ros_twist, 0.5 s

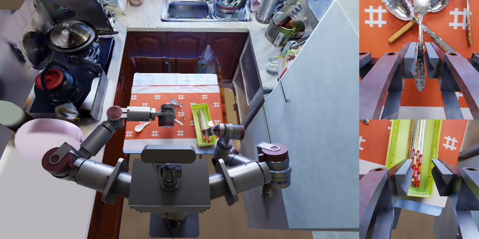R 333 -219 131, 44 -2 -90, 26 -95 15, 27. L 451 35 61, 34 2 -94, 4 -100 0, 12. Camera -200 -30 1222, 49 0 -87, 1 -100 1

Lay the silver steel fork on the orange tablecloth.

right_twist: {linear: {x: 0.000, y: 0.000, z: 0.000}, angular: {x: 0.00, y: 0.00, z: 0.00}}
right_gripper: {position: 0.028}
left_twist: {linear: {x: -0.001, y: 0.002, z: 0.021}, angular: {x: 0.00, y: 0.00, z: 0.00}}
left_gripper: {position: 0.000}
